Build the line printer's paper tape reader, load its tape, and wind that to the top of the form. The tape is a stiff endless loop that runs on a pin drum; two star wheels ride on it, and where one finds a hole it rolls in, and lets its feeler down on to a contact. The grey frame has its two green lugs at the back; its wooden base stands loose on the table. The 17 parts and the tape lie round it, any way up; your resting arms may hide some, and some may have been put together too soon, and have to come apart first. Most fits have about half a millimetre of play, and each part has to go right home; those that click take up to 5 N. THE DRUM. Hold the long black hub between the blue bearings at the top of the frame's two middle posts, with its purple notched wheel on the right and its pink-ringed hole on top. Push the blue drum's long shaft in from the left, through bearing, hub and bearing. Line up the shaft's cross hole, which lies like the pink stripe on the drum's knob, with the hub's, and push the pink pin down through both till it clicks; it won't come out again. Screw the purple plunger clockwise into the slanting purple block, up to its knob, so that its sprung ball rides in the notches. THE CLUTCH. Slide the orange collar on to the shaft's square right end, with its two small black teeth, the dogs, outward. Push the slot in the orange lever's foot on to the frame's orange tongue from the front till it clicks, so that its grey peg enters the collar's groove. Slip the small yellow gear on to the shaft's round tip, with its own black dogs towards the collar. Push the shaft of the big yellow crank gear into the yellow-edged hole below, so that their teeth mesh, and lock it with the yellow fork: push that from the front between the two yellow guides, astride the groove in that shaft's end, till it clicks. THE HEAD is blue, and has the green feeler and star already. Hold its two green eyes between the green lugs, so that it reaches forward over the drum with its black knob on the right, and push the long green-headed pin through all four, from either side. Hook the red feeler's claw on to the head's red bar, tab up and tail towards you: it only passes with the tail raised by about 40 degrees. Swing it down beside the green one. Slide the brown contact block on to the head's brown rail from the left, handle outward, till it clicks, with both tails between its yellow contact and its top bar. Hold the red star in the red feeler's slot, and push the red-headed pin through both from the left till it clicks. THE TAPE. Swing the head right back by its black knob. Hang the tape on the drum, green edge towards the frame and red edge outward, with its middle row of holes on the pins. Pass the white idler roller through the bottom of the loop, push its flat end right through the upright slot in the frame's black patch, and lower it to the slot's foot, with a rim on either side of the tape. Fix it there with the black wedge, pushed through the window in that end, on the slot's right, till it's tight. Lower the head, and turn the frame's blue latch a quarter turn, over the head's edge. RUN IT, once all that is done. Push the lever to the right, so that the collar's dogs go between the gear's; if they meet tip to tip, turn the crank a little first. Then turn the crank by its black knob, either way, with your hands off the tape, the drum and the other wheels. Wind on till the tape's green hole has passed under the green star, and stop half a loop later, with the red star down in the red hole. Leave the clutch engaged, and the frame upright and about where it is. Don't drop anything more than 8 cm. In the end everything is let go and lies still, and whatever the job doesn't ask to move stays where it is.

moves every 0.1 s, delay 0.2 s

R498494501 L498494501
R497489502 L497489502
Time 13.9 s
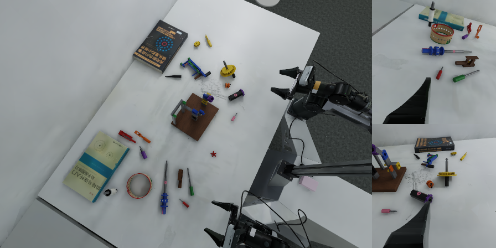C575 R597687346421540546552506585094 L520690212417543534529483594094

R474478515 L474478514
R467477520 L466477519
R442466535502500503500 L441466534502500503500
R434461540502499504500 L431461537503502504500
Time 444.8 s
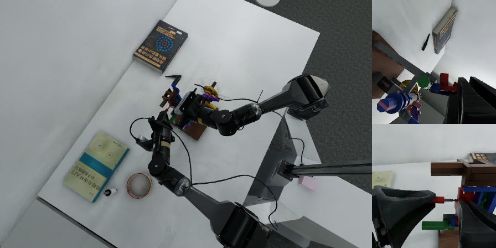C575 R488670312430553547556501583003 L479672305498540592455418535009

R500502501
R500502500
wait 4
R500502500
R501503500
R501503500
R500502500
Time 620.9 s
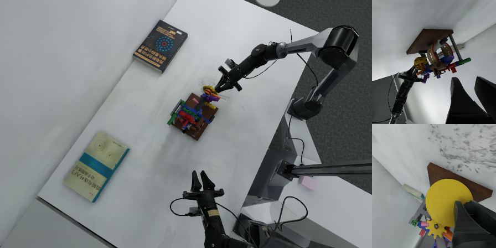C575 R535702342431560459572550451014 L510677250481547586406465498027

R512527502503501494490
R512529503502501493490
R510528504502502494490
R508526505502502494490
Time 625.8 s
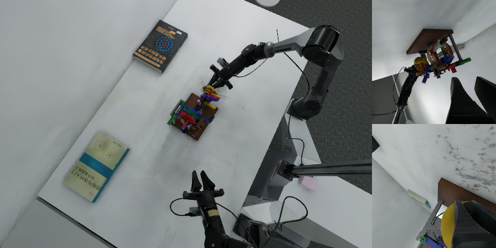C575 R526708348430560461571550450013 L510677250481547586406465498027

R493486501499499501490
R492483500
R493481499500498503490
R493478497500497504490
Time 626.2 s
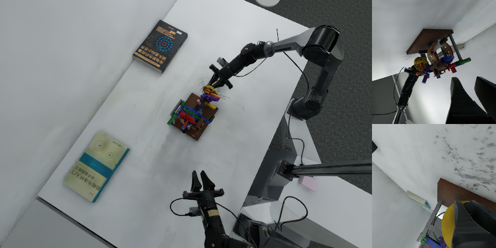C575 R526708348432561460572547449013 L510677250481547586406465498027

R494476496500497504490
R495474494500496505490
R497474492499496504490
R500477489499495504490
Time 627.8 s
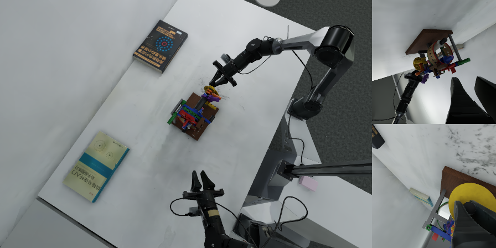C575 R529699346430561461571547447013 L510677250481547586406465498027

R515506478500490499490
R513506479500490499490
R512506480500490499490
R511506480500490499490
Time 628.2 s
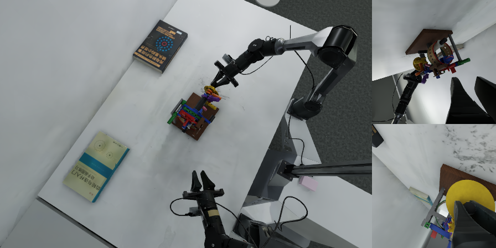C575 R530698346430560462570547447013 L510677250481547586406465498027

R511506480500490499490
R511506480500490499490
R511506480500490499490
R511506480500490499490
R510506480500490499490
R510506480500490499490
R509505482499492499490
R508505484498493499490
R509504481497492499490
R510504477497490499490
R511503475497489500490
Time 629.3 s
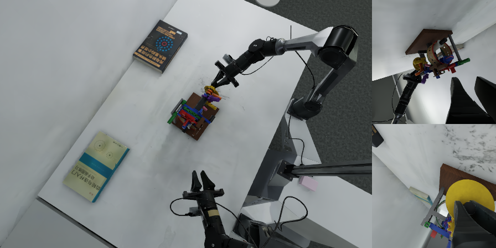C575 R530698346430560462570547447013 L510677250481547586406465498027

R512502472497488500490
R513502470497486500490
R513501467497485500490
R514502467497486500490
R515503467497486499490
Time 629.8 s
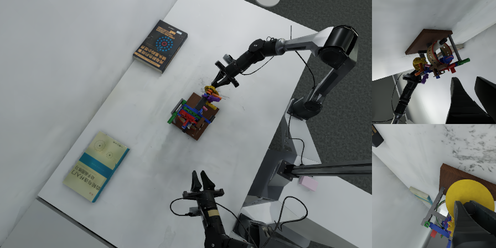C575 R531698346430560461570547447013 L510677250481547586406465498027

R515504467497486499490
R514505469497486499490
R514506469498487499490
R514507470498487499490
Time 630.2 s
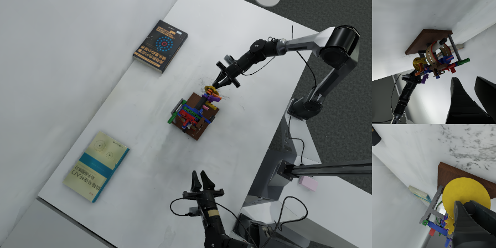C575 R532698344430560460570547447013 L510677250481547586406465498027

R513507470498487499490
R512506471498487499490
R511506471499487499490
R511506472499487500490
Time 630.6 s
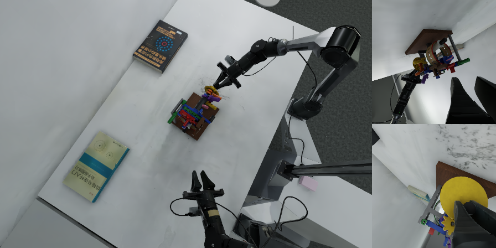C575 R533698344431560460571546447013 L510677250481547586406465498027

R510506473499487500490
R508505476499488500490
R505502480499490500490
R502500483499492501490
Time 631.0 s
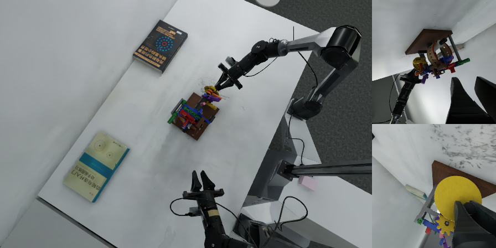C575 R535700342433560457573545448013 L510677250481547586406465498027

R501499484499492501490
R501498485499493501490
R501498485499493501490
R501498485499493501490
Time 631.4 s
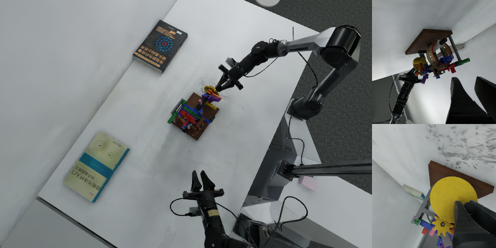C575 R535700342433560457573545449013 L510677250481547586406465498027

R501498485499493501490
R501498485499493502490
R501498485499493502490
R501498485500493501490
R501498485500493501490
R501499488500495501490
R500499491500496501490
R500500494500498501490
R500500497501499501490
R500500498501500501490
R499498498502500502490
R498494498502499503490
R497494498502499502490
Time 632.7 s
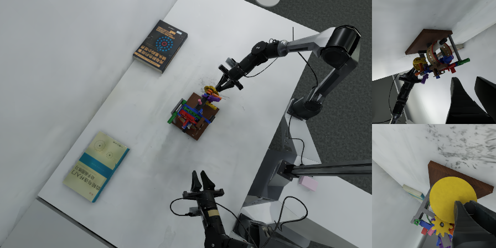C575 R536700342433560457573545449013 L510677250481547586406465498027

R495492499
R493491501
R493491501
R491490502502500503490
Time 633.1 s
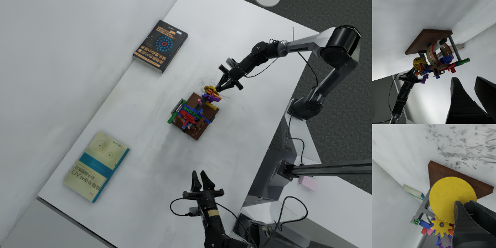C575 R536700342433561457573545449013 L510677250481547586406465498027

R489489504502500503490
R489489504502499503490
R487489505502499503490
R484489507502500504490
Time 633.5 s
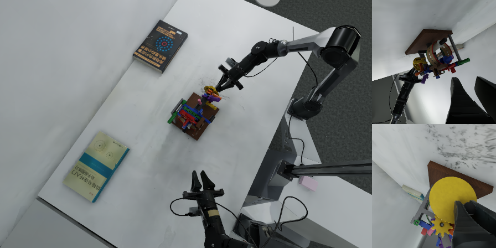C575 R536700342434561457574544449013 L510677250481547586406465498027

R485489507502500505490
R484490507502500504490
R483491508502501504490
R484491508502501504490
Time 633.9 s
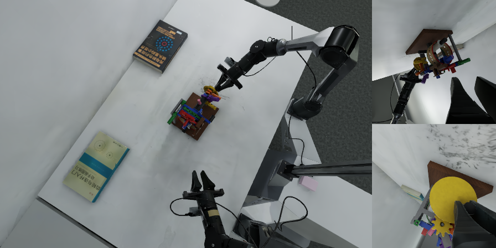C575 R534700342435561456575544451013 L510677250481547586406465498027

R486491507502502504490
R487492507502502504490
R487492507502502504490
R487492507502502504490
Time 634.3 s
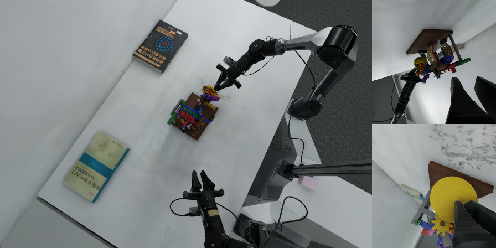C575 R534700343435561455575544451013 L510677250481547586406465498027

R487492507502502504490
R488492507502502503490
R488492506502503503490
R491494506501502502490
R494497505
R497499504500502500490
R500501504
R503503503500502498490
R503503503
R503501504
R503499505
R503498505
R502498505
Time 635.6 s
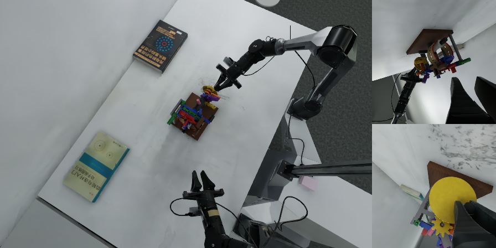C575 R534700342436562455576543451013 L510677250481547586406465498027

R500498505
R499499505
R498500504
R497501503
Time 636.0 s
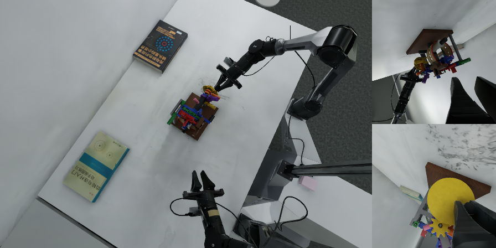C575 R534701342436562455576542450013 L510677250481547586406465498027

R494498504501501502490
R491495506502501503490
R488493507502501504490
R485490508502501505490
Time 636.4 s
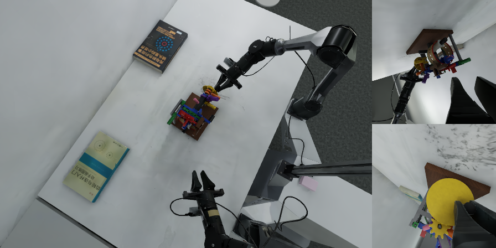C575 R535701342436562455576542451013 L510677250481547586406465498027

R482488509503501506490
R480486509504501506490
R480487510503502506490
R481488510503503505490
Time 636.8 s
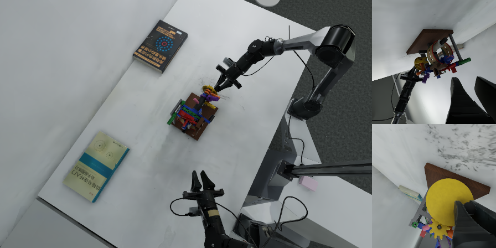C575 R534701343436562454577543452013 L510677250481547586406465498027

R483489509502503505490
R484490509502503505490
R485490509502504504490
R485490509502504504490
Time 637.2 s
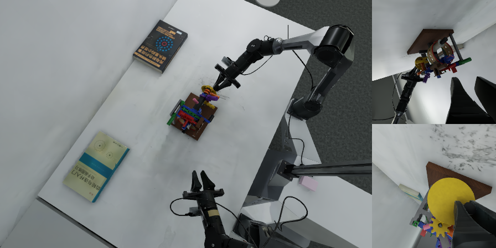C575 R533701343436561454577544453013 L510677250481547586406465498027

R485490509502504504490
R485490509502504504490
R485490509502504504490
R485490509502504504490
R485488510502504504490
R486486511502504504490
R486484512502504504490
R486482513502504504490
R487481513502504505490
R487481513502504505490
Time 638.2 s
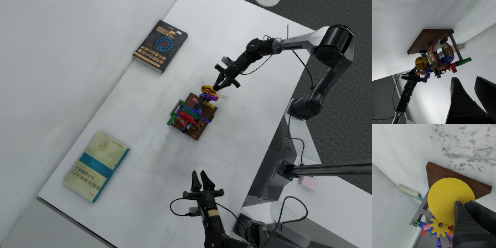C575 R532700343437562453577543453013 L510677250481547586406465498027

R488481513502504505490
R489481513502504505490
R489481513502504505490
R490482513502504505490
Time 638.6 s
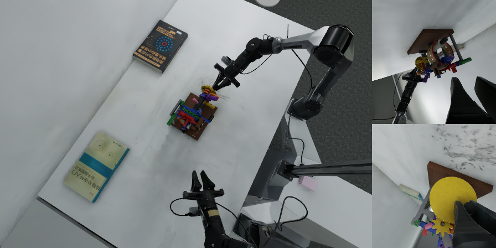C575 R532700343437562453577543453013 L510677250481547586406465498027

R490482513502504505490
R490483512502504505490
R491483513502504505490
R492485511502503505490
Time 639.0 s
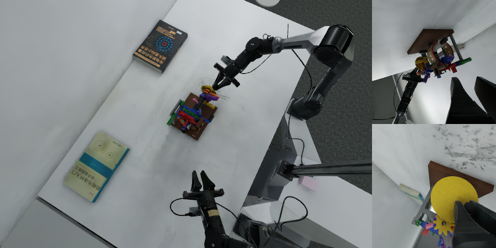C575 R531699344436562454577544453013 L510677250481547586406465498027

R494488508501503504490
R496490506501503503490
R497491505501502503490
R500500500500500500490
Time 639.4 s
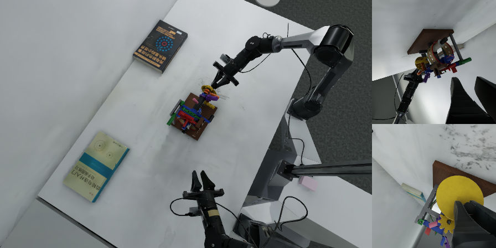C575 R530698344435561455576545453013 L510677250481547586406465498027

R500500500
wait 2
R498499501
R496500501
R494500502
R492501502
R493501502
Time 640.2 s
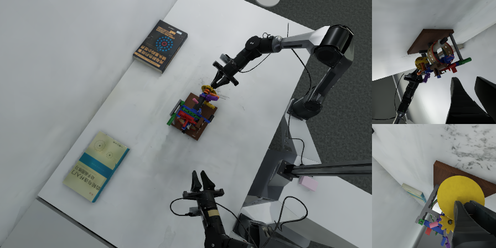C575 R530698345435561455576546453013 L510677250481547586406465498027

R494502502
R494503502
R494504502
R495504501
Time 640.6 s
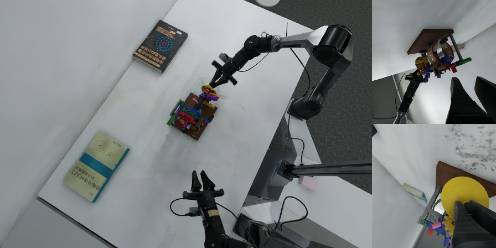C575 R528698346435561455576546453013 L510677250481547586406465498027

R496504501
R496504500
R496504500
R496504500
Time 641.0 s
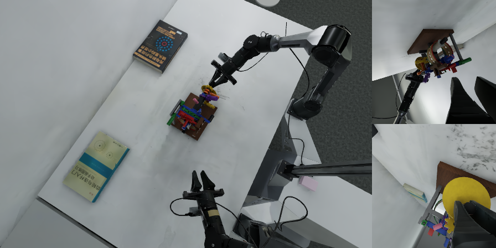C575 R528698346435561455576546453013 L510677250481547586406465498027

R496503500
R497503500
R498503500
R499503500
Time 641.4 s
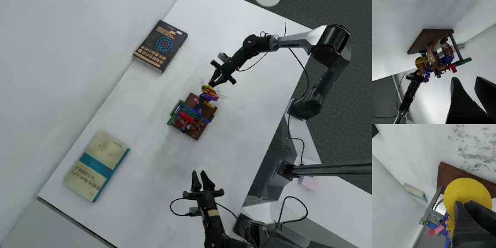C575 R527698346435561455576546454014 L510677250481547586406465498027

R499503500
R500502501
R500502500
R500502500
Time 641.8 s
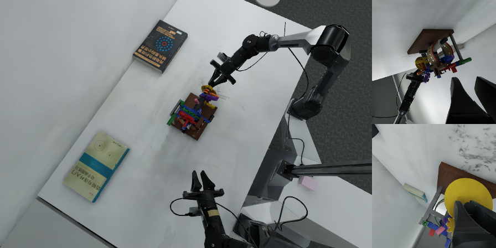C575 R527698346435561455576546454014 L510677250481547586406465498027

R501502500
R501502500
R501502500
hold
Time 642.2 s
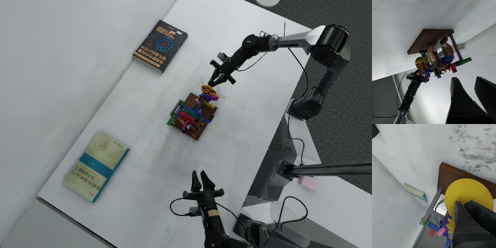C575 R527698346435561455576546454014 L510677250481547586406465498027

hold
hold
hold
hold
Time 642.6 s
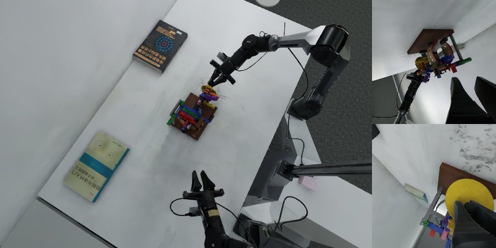C575 R527698347435561455575546453014 L510677250481547586406465498027

hold
R501502500
R500503500
R499504500
R499505500
R499506501
R499506502
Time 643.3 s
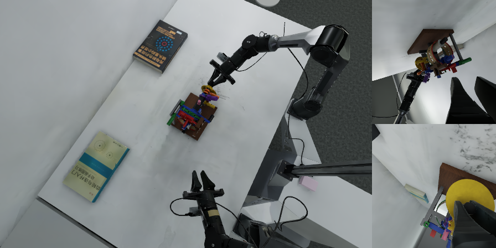C575 R527698347434561455575546452014 L510677250481547586406465498027

R499507502
R499508501
R499508501
R499507501
